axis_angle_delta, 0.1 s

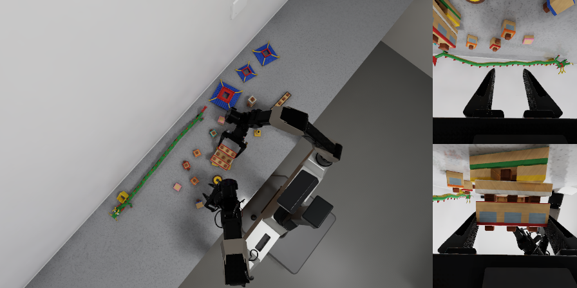R 373 -23 81, -12 87 -47, -99 -14 -1, 95. L 319 179 155, 63 11 -77, -18 98 -1, 45. Camera 294 142 1303, 11 -12 -99, -75 -67 0

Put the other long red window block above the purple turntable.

right position: -0.1 -0.1 -0.2; rotation: -0.15 0.92 -0.37 0.5; gripper: 5.4
left position: 0.0 0.0 0.0; rotation: -0.59 -0.77 0.23 0.1; gripper: 4.6
